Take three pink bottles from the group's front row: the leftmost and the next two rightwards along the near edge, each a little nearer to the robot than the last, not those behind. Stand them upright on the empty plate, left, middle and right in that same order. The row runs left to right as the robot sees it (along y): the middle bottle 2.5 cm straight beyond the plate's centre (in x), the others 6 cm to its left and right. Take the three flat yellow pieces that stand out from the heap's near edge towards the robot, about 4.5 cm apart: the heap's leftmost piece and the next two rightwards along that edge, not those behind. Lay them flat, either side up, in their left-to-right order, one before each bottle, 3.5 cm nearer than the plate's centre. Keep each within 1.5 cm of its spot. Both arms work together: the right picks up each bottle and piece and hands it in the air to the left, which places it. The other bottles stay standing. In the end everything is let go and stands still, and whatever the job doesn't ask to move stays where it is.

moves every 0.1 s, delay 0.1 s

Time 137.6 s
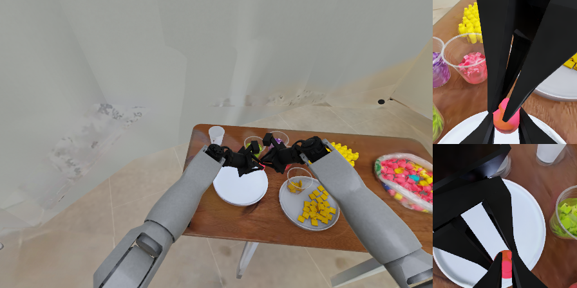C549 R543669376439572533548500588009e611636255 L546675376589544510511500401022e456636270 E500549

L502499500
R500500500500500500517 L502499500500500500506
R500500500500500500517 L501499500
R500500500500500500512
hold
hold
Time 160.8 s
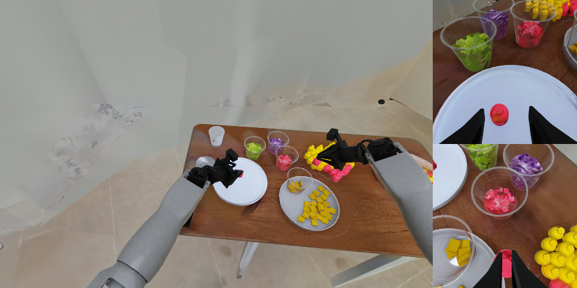C549 R598668382448572546566500575009e627629248 L525681375576546546552499415043e440644251 E500549

R472499497 L497485502502507500500
R471500497500497500500 L500487502501507500500
R469499497500497500500 L505487498500510500500
R463497497500496500500 L507485498500512500500
R473498498 L503488502501507499500
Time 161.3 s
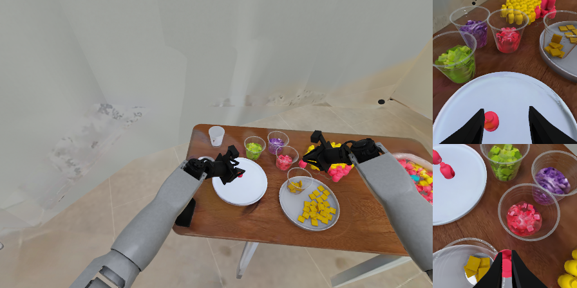C549 R580669379445572542561501579009e623632249 L526674375583545533536500407043e437640257 E500549

R471498498500497500500 L505492504501507500500
R469498498500497500500 L512497500500510500500
R464496499500496500500 L516498499500512500500
R473496499 L511493504501507500500
R471496498500497501500 L511493504501507500500
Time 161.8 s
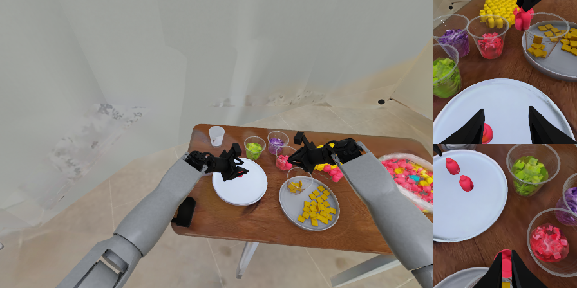C549 R567669378443572539557501582009e618634250 L530673375587545521524500403043e438636264 E500549

R468497498500497500500 L511497501500510500500
R465498498500497500500 L512498502500511500500
R472496499 L510496503501508500500
R475496498500497501500 L508495504501503500500
R480498499500497500500 L507497501
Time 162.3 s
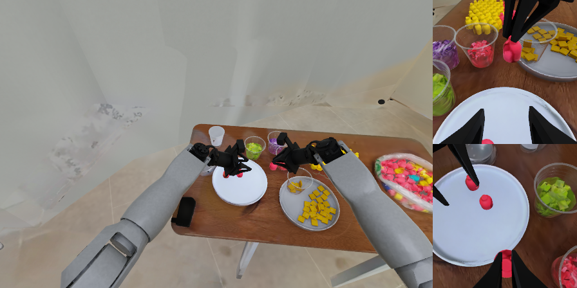C549 R553669377440572536553501585009e613636252 L533671376589545511511501401043e441633270 E500549

R483497500 L506500499
R485496500501498500500 L506501498
R485498498 L505501499
R489498499500498500500 L504501499
R491498500 L504500499
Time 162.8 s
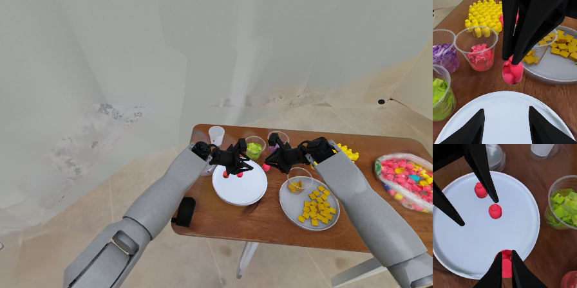C549 R546669376440572534550501587009e611636254 L534672376589544510511501401043e442633271 E500549

R492497500 L503500499
R492498499500499500500 L503500499
R491499498 L502500499
R493498499
R496497500
